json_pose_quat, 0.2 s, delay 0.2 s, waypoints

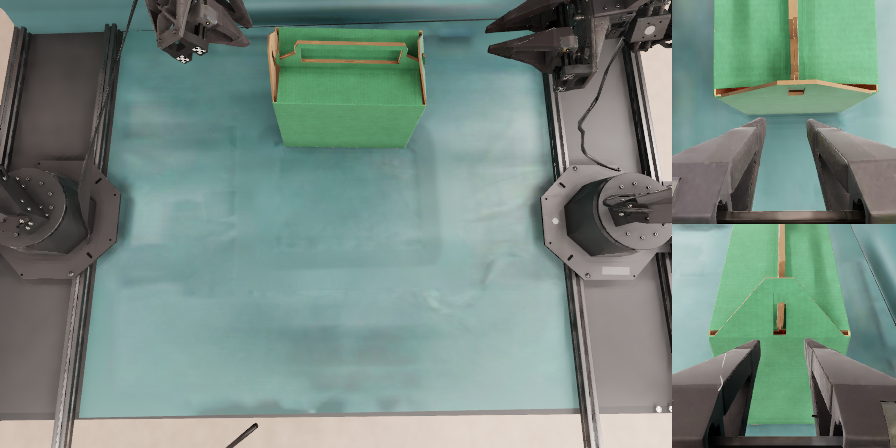R 204 -216 231, 1 97 -25, 100 0 1, 23. L 211 125 230, 1 -59 -80, -100 1 -2, 22. Camera -137 12 681, 19 -2 -98, 0 -100 2
{"right": {"position": [0.204, -0.216, 0.231], "rotation": [0.431, -0.558, -0.558, -0.436], "gripper": 0.023}, "left": {"position": [0.211, 0.125, 0.230], "rotation": [0.217, 0.666, -0.677, 0.225], "gripper": 0.022}}

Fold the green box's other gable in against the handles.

{"right": {"position": [0.203, -0.219, 0.231], "rotation": [0.431, -0.560, -0.559, -0.434]}, "left": {"position": [0.204, 0.114, 0.196], "rotation": [0.232, 0.664, -0.675, 0.222], "gripper": 0.023}}
